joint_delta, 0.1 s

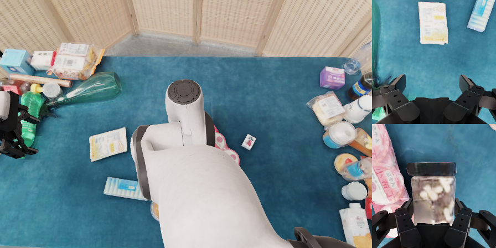R joints 56 27 -27 -124 22 147 122, 496 22 62, 1 0 -100, -45 90 0, 60. L joints -22 0 51 -138 -20 133 72, 428 448 174, 7 -24 -97, -96 -29 0, 85. Camera 229 -21 845, 39 6 -92, 11 -99 -2

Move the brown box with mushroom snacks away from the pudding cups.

R526439465493450443534460
